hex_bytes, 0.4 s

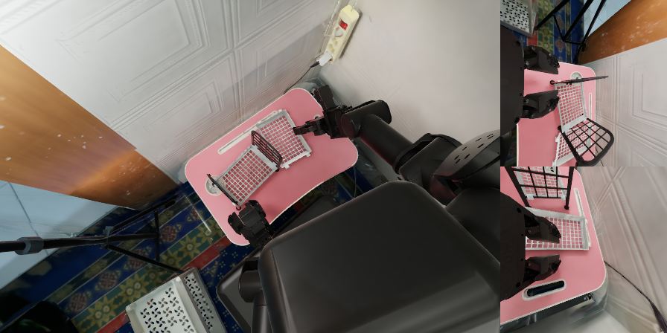R 186 1104 411, -44 87 25, 83 28 47, 30. L -41 1014 86, -41 74 54, 80 1 60, 41. Camera 1153, -1 97 23, 100 1 0

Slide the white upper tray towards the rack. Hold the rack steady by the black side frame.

7AA8068CD800800800A328298118B39369826A183A
